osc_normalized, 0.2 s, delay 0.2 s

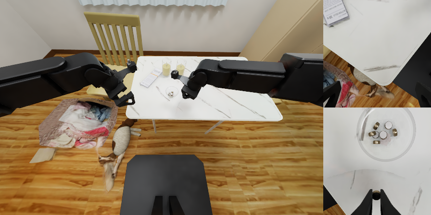R 518 -91 58, 10 18 -98, 87 -50 -1, 10. L 483 171 121, 19 -28 -94, -82 -57 0, 99. Base. Camera 218 24 468, 50 0 -87, 0 -100 0

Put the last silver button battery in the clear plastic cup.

[-0.009, 0.026, 0.007, 0.003, 0.009, 0.010, 0.92, 0.000, 0.000, 0.000, 0.000, 0.000, 0.000, -0.99, 0.000, 0.000, 0.000]
